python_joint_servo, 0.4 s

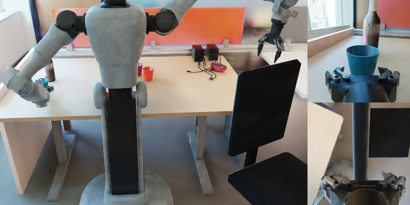R joints -93 -47 -77 76 127 -36 -79, -83 -708 379, -7 18 -98, -91 -41 -1, 101. L joints 110 -52 -36 -90 -45 -23 -9, 391 522 32, 94 23 -25, 24 -97 0, 90. Camera -1460 -90 919, 87 -5 -48, -6 -100 0
right.servo_j([-1.623, -0.826, -1.351, 1.326, 2.215, -0.634, -1.375])
right.gripper.move(0.101)
left.servo_j([1.918, -0.900, -0.628, -1.569, -0.777, -0.408, -0.159])
left.gripper.move(0.090)

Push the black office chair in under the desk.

right.servo_j([-1.709, -0.744, -1.279, 1.320, 2.266, -0.636, -1.335])
left.servo_j([1.940, -0.905, -0.636, -1.587, -0.774, -0.432, -0.161])
left.gripper.move(0.102)
